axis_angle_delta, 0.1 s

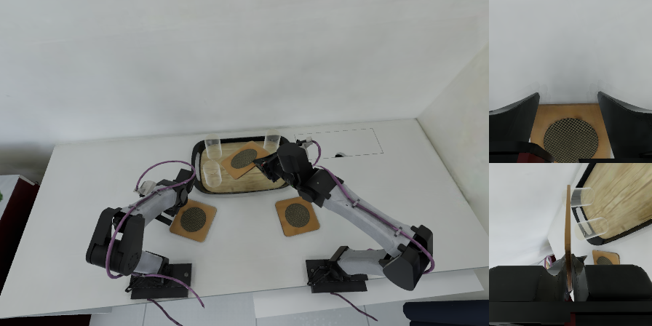R 309 -32 275, 76 39 -52, -36 -42 -84, 6. L 238 312 40, 20 58 -79, 94 -35 -1, 86. Camera -105 34 962, 51 -3 -86, -3 -100 1

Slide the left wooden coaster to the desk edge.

right position: 5.0 -1.7 -6.8; rotation: 0.89 0.12 -0.43 10.3; gripper: 0.0
left position: 0.0 0.0 0.0; rotation: 0.68 -0.69 0.26 0.1; gripper: 8.7
